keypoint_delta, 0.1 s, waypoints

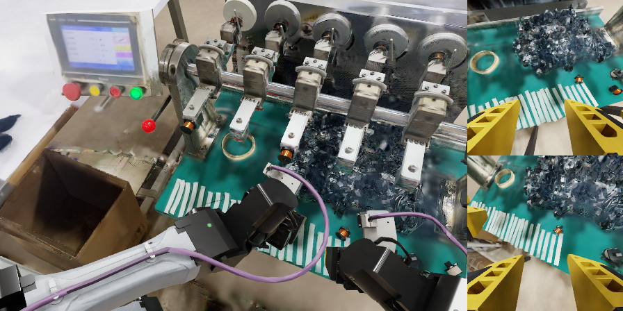R 165 632 172, -15 76 63, 99 17 3, 57. L 39 614 256, 42 72 55, 81 -3 -58, 58. Camera 754, -7 85 53, 100 9 0

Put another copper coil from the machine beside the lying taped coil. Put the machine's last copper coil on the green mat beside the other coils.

R443462522509475531510499500 L424479519491518485485513492
